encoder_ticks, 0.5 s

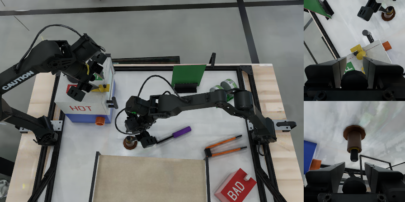R joints -4 127 99 -27 -20 -24, -10 101 99, -29 58 -76, -90 -44 0, 39. L joints 29 79 91 -79 0 -117, 134 202 285, 18 -35 -92, -79 50 -34, 29. Camera -304 9 1034, 43 0 -90, -1 -100 -1
2005,3493,3179,1746,1825,1770,39,2380,2946,3079,1153,2053,717,29

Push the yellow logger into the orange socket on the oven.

2009,3508,3175,1765,1830,1778,40,2380,2946,3079,1153,2053,717,28
